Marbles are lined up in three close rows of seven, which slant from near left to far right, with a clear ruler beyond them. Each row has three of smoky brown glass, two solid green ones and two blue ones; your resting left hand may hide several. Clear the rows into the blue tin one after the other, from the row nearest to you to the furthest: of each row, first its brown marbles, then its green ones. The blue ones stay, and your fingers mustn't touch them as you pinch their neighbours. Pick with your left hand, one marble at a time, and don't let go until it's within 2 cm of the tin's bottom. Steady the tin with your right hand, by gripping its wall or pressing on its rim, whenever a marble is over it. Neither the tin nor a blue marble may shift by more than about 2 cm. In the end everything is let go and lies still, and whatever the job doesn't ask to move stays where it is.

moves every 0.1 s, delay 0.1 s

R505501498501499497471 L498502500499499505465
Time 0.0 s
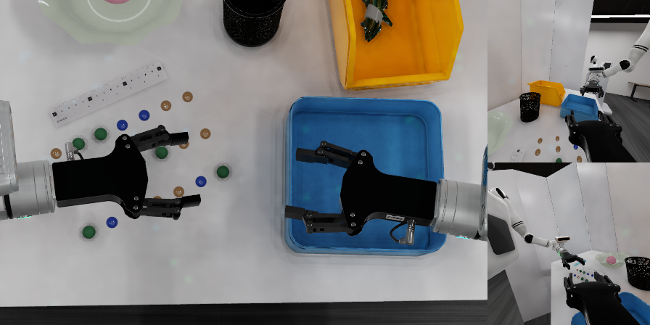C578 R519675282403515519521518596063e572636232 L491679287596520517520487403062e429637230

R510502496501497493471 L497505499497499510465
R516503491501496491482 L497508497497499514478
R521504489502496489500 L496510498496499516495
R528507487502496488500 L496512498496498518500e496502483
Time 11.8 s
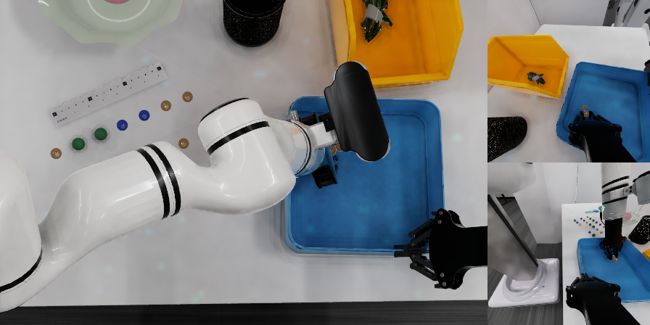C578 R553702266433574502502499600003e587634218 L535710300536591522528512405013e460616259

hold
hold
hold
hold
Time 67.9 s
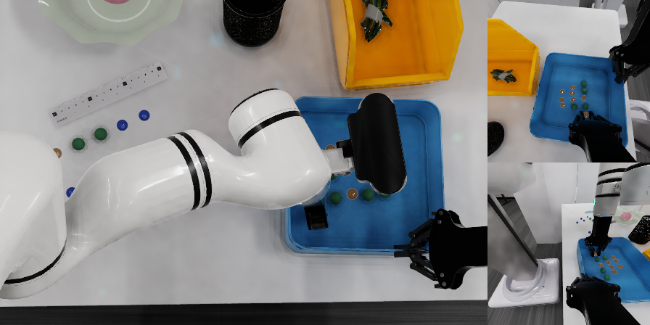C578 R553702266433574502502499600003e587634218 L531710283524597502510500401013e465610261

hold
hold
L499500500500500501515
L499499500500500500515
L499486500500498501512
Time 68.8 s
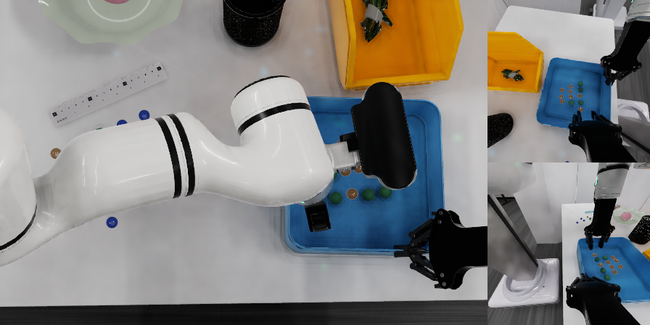C578 R553702266433574502502499600003e587634218 L526694283522598502515498401027e456603267

L443464515501494502500e447474515
L432478516500493504500
L432487515500493503500
L430496513499492503500
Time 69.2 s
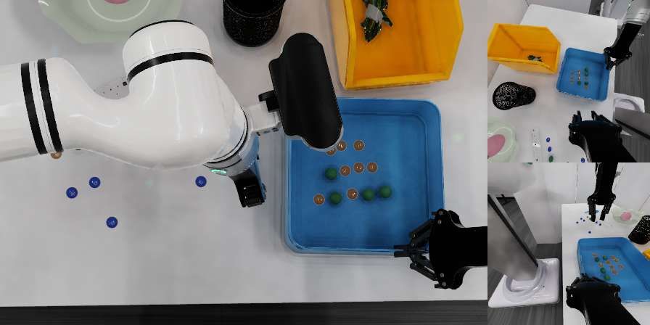C578 R553702266433574502502499600003e587634218 L505684287519598503521499402027e438595272

L430501513499492503500
L431507512500493503500
L433512512500493503500e458507479
L434518511499493503500e464512476
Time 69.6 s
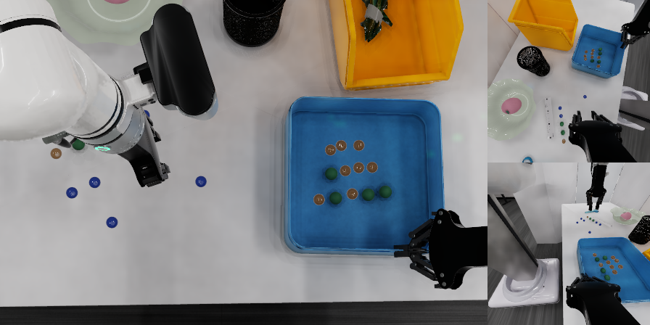C578 R553702266433574502502499600003e587634218 L478686292515599504530499405027e418594267

L434523509499492503500
L441530508499493503500
L448535508499494502500
L467533504499495502500
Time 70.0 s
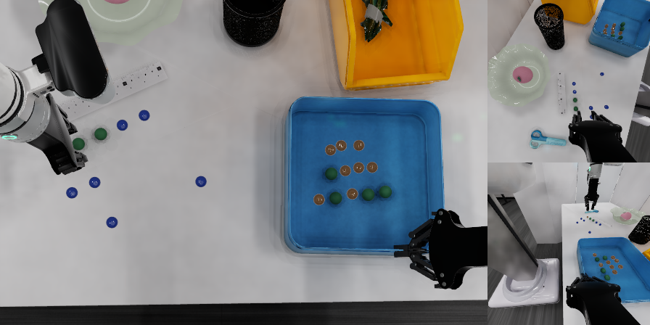C578 R553702266433574502502499600003e587634218 L450698298511599504539500408027e407599259

L483528500499495501500
L497515500
L498505499
hold
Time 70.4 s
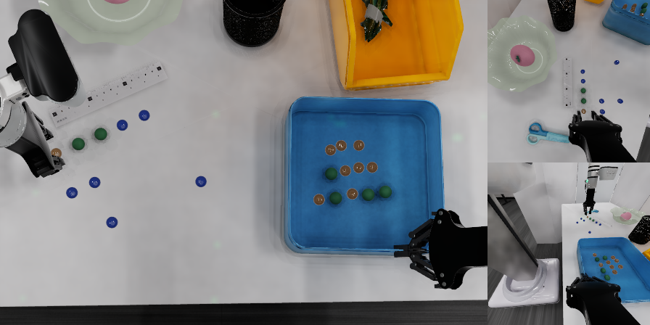C578 R553702266433574502502499600003e587634218 L446705298510599504543499410027e407603256

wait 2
L500509501
L500517501
L500515499
L501510499
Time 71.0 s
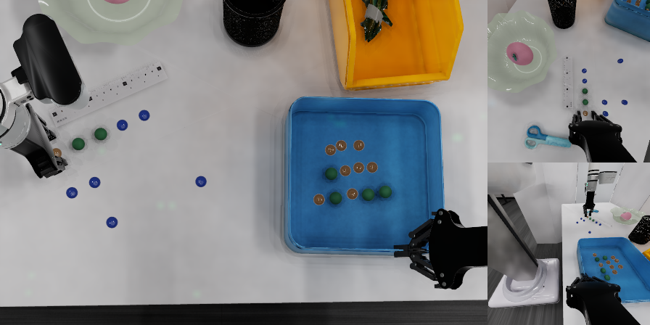C578 R553702266433574502502499600003e587634218 L446709298510599504543499410027e408605256

L500505500
L500502499
hold
hold
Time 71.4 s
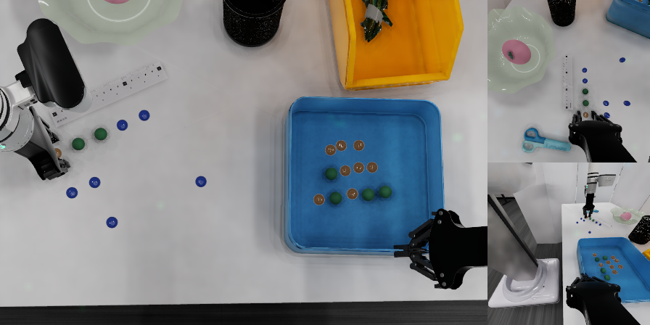C578 R553702266433574502502499600003e587634218 L446711298510599504543499410027e409607256

L499501500500500501481
L499501500500500501481
L500499500500500500489
L500498500501500500495
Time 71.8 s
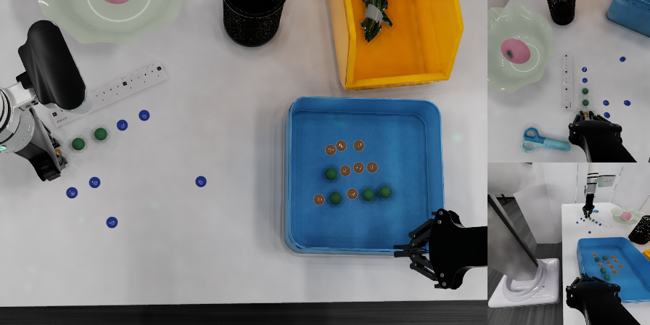C578 R553702266433574502502499600003e587634218 L446711298509600504543499409013e409606256

L506485500501502500500
L511474500501504499500
L530464501503505499490
L545459499503505499490
